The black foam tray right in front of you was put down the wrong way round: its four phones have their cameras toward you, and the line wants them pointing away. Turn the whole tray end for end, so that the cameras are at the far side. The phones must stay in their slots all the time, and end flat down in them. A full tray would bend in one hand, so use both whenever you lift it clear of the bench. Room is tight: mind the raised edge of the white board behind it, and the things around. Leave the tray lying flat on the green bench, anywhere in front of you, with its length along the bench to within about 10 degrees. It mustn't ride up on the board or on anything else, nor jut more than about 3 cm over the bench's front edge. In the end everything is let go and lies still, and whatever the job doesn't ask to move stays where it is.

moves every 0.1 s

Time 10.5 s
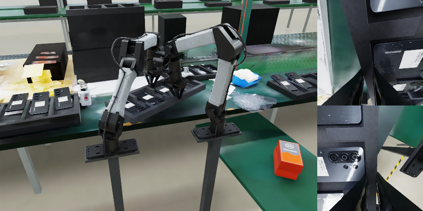C530 R521633502514599508569496428020 L488634538496600495561499421022

R497499504502498501490 L499493502503504500490
R498502502 L501498502501505500490
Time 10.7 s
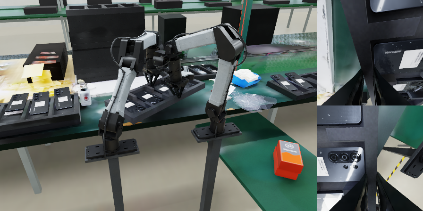C530 R521632502513599509569497428020 L488633539496600496561500421022

R498502501 L501499501501505500490
R498502501 L501499501501505500490
R498502501 L501499501501505500490
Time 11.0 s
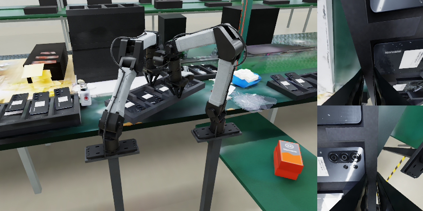C530 R521632502513599510569498428020 L488633539496600496561500421022

R499502501 L502499501500505500490
R499502501 L502500500500504500490
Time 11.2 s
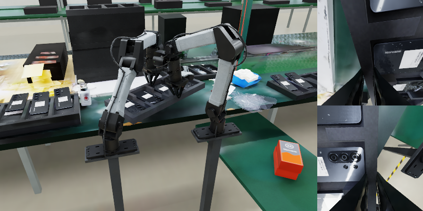C530 R521632502513599510569498428020 L488633539496600497561500421022

R500502500 L502500500500504500490
L502501499500504500490
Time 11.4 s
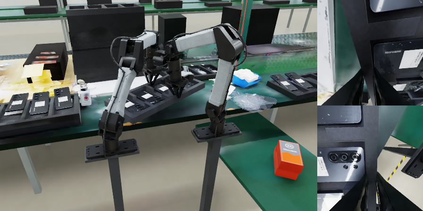C530 R521632502513599510569498428020 L488633539496600497561501421022

L502501499499504500490
L502501499499503500490
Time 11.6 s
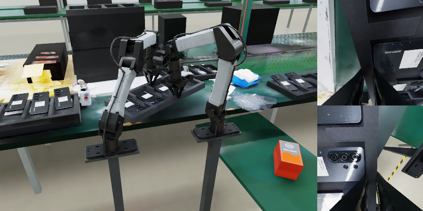C530 R521632503513599510569499428020 L488633539496600498560501420022

L501501499499503500490
L501501498499503500490
R501502499 L501501498499503500490
L501501498
R502499502499496499490 L499499497499500500490
R503496505499493499490 L496496496499497500490
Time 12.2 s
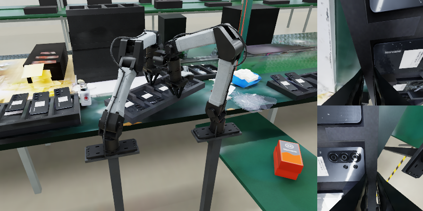C530 R521632503512599510569499428020 L488633539496600498560501420022

R505492511499484499490 L489492493499489500490
R507488517500477500490 L482488489499481500490
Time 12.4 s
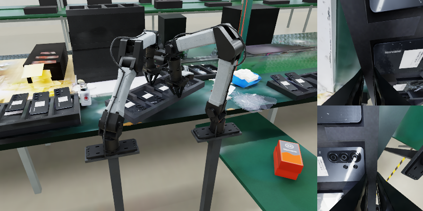C530 R522632504512599510573498431020 L487633540496600498564501423022

R506487521500471500490 L477487483498475500490
R505486523500468500490 L475486480498472500490
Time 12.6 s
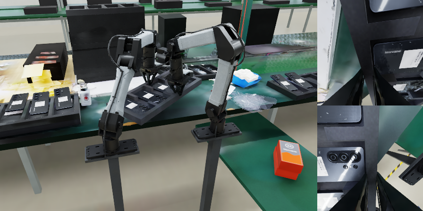C530 R522631508510599511581498441020 L484631538496600498573501432022

R503488524500467500490 L475488477498471500490
R501491525500467499490 L476492476498471500490
